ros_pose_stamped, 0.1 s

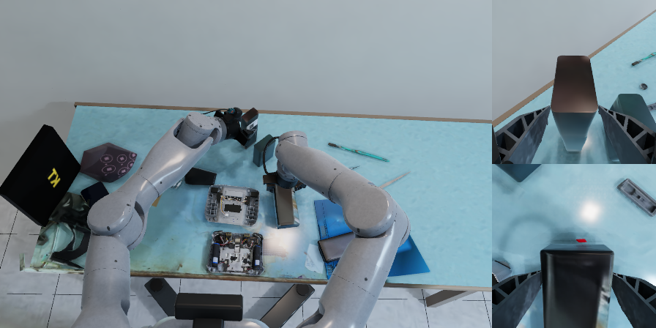R 495 -176 28, 3 0 -100, 11 -99 0, 66. L 675 -57 111, 55 -58 -61, -72 -69 0, 55. Camera -42 -47 1185, 48 -1 -88, 3 -100 2
right_pose: {position: {x: 0.4949, y: -0.1760, z: 0.0278}, orientation: {x: 0.998, y: 0.057, z: 0.014, w: 0.001}}
right_gripper: {position: 0.0663}
left_pose: {position: {x: 0.6753, y: -0.0572, z: 0.1113}, orientation: {x: 0.823, y: -0.354, z: 0.409, w: 0.174}}
left_gripper: {position: 0.0551}

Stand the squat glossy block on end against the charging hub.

right_pose: {position: {x: 0.5004, y: -0.1753, z: 0.0685}, orientation: {x: 0.994, y: 0.065, z: 0.085, w: -0.006}}
right_gripper: {position: 0.0252}
left_pose: {position: {x: 0.6754, y: -0.0560, z: 0.1093}, orientation: {x: 0.825, y: -0.353, z: 0.405, w: 0.175}}
left_gripper: {position: 0.0710}
